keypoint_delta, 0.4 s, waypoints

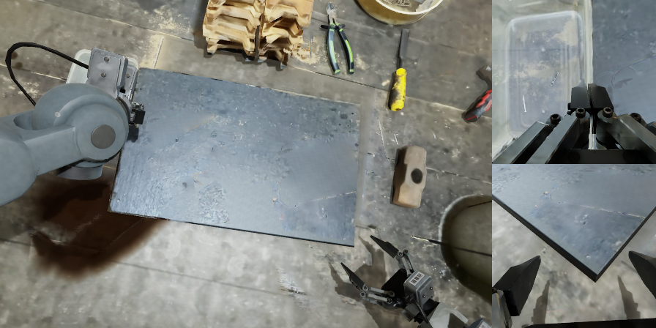R 302 640 -47, -53 54 66, 80 5 60, 89. L -182 615 246, -10 89 45, 97 19 -16, 2. Camera 699, 10 97 20, 99 -10 0

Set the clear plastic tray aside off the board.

R500500500497499497504500503 L415506534491499502500501499
